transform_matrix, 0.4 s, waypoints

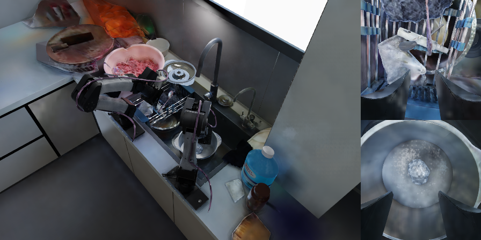R 243 -48 135, 39 35 -85, 66 -75 -1, 78. L 183 252 227, 54 9 -84, 15 -99 -1, 40. Camera -351 -604 1328, 40 47 -78, 76 -65 0
right matrix: 0.641 0.662 0.389 0.243 0.561 -0.749 0.351 -0.048 0.524 -0.007 -0.852 0.135; gripper: 0.078
left matrix: 0.829 0.146 0.540 0.183 0.116 -0.989 0.090 0.252 0.547 -0.012 -0.837 0.227; gripper: 0.040

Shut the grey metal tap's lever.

right matrix: 0.606 0.559 0.566 0.262 0.325 -0.823 0.466 -0.025 0.726 -0.098 -0.680 0.209; gripper: 0.016
left matrix: 0.779 0.139 0.611 0.187 0.110 -0.990 0.085 0.253 0.617 0.000 -0.787 0.291; gripper: 0.087
